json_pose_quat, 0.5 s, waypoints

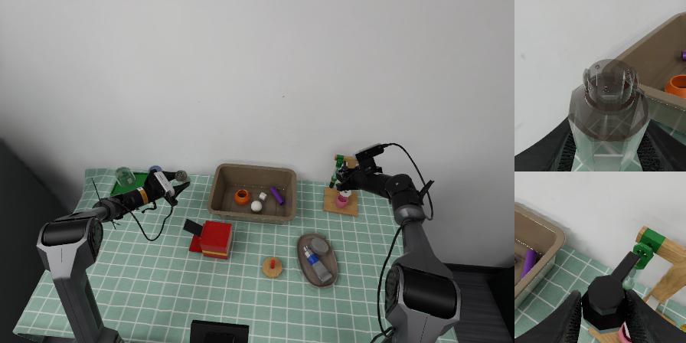R 505 -288 225, 71 35 -61, 48 -87 6, 32. L 511 237 137, 71 -67 -24, -71 -66 -25, 40. Camera -58 -51 872, 65 4 -76, 7 -100 1
{"right": {"position": [0.505, -0.288, 0.225], "rotation": [0.084, -0.866, -0.237, -0.432], "gripper": 0.032}, "left": {"position": [0.511, 0.237, 0.137], "rotation": [0.152, 0.688, -0.381, 0.598], "gripper": 0.040}}

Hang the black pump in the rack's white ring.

{"right": {"position": [0.539, -0.333, 0.181], "rotation": [0.078, -0.878, -0.147, -0.448], "gripper": 0.000}, "left": {"position": [0.523, 0.392, 0.103], "rotation": [0.084, 0.829, -0.163, 0.528], "gripper": 0.000}}
